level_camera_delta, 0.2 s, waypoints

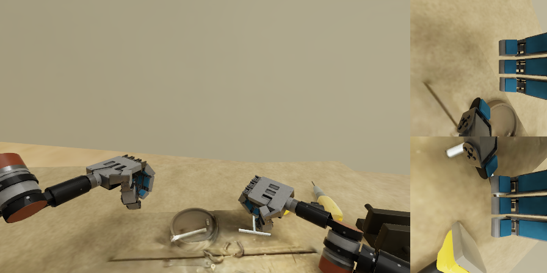R 188 532 570, 17 96 24, 23 20 -95, 3, tips -97 -77 126, -81 -84 114, -57 -100 110, -32 -115 105. L -214 418 522, -1 100 0, -4 0 100, 30, tips -101 67 135, -96 110 132, -68 123 129, -40 134 121. Base. Camera 546, 0 35 94, 100 0 0

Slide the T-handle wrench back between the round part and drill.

R499500502500500500502t500500500i500501499m500500500r500500499 L500500500500500500502t500501500i500500500m500500500r500500500 B500500500
